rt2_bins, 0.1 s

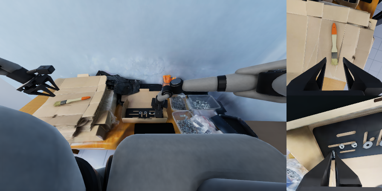R 391 -44 22, -1 -1 -100, 21 98 -2, 8. L 367 524 231, 11 -35 -93, -96 -29 0, 47. Base. Camera 63 61 515, 70 0 -72, 0 -100 0

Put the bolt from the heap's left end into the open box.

0 129 128 128 129 127 128 195 128 128 128 128 128 128 119 128 128 128
